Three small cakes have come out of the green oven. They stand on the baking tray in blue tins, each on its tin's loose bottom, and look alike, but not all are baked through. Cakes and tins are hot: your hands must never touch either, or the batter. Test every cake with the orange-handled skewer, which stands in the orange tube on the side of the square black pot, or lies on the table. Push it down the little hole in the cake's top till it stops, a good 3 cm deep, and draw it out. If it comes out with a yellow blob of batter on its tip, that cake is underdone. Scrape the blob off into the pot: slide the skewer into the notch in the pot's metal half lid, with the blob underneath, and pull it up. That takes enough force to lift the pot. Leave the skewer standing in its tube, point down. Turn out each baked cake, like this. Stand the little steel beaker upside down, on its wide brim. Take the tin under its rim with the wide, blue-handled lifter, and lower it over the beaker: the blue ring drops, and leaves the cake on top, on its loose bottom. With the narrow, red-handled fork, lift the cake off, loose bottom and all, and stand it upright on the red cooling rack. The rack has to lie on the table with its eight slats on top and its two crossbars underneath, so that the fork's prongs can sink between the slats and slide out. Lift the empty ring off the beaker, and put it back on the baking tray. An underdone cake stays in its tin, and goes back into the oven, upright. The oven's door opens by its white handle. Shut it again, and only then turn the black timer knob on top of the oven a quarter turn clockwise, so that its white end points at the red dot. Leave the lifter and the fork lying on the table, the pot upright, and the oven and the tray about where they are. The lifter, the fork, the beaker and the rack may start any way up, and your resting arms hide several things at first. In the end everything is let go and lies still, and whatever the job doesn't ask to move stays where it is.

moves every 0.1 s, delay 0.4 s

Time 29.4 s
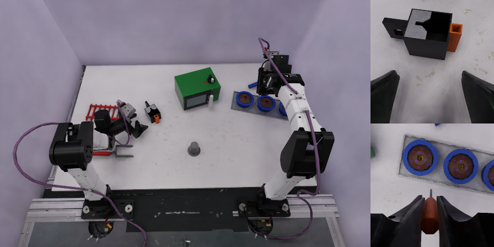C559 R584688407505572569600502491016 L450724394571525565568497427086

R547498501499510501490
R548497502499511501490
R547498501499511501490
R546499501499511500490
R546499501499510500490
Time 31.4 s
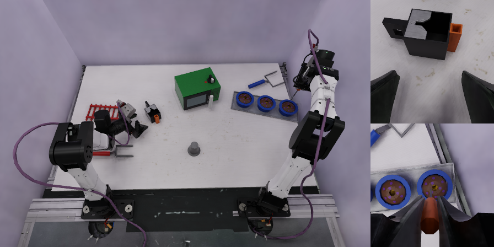C559 R626692413525573563592502461016 L450724394571525565568497427086

R510506498
R509506497
R509506497
R509506497
R509506497
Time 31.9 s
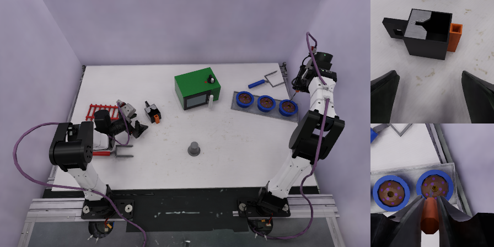C559 R626694413525573563592502461016 L450724394571525565568497427086

R509506497
R509506497
R509506497
R509507497
R508506497
R505504497
R503501499
R502501499
R502502499
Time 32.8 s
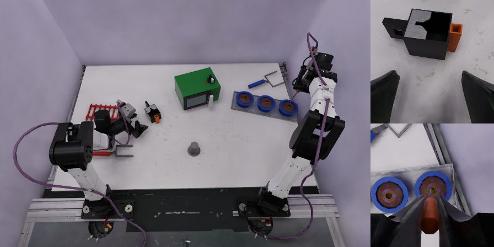C559 R628695413526573563592502460016 L450724394571525565568497427086

R501502499
R502502499
R502502498
R501502498
R501502498
R502502498
R502501499
R502501499
R501502499498501501490
R501504499496501501490
R501503499497501501490
hold
R501495498
R501493498
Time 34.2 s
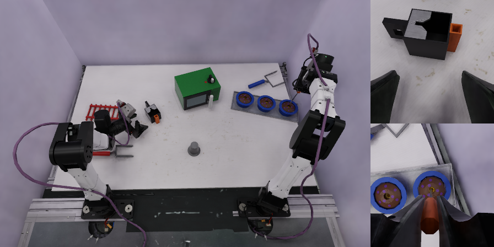C559 R628696413526573563592502460016 L450724394571525565568497427086

R501493498
R501492498
R501493498
R501493498
R501493498
R501493498
R501493498
R501492498
R501492499
R501493500
R501495499
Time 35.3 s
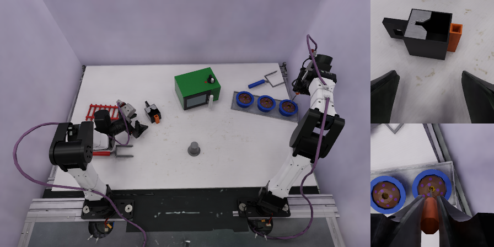C559 R628698413525575561592502460016 L450724394571525565568497427086

R501495499
R501495499
R501495499
R501495500
R501495499
R501495500
R501495500
R501495500
R502495500
R502498500500501499490
R502501500499501500490
R502505500
R502509500498501500490
R502515501496501501490
R502520501495501501490
R502524501495501502490
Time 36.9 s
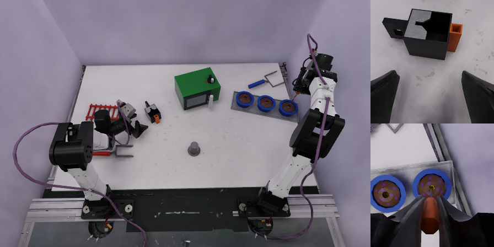C559 R628697413525575561591502460016 L450724394571525565568497427086

R501524500495501502490
R501524500495500502490
R501526499494500502490
R501529499494500502490
R500529499494501502490
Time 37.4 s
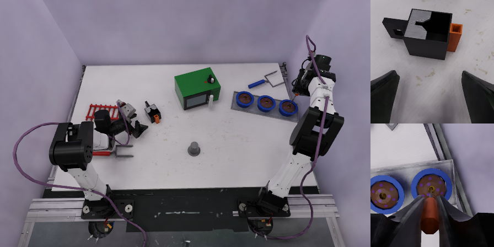C559 R628701413524578558591502460016 L450724394571525565568497427086

R500523499495501502490
R500518498496501502490
R500512498497500501490
R500511498
R500511498497500501490
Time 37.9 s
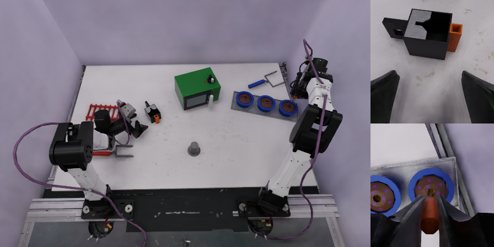C559 R629708413523581554591502459016 L450724394571525565568497427086

R500511498
R500496498500500500490
R500480498504501498490
R499471497506501498490
R499463497507501497490
R499455496509500496490
R499453496510500496490
R498450495510500495490
R498449493511500495490
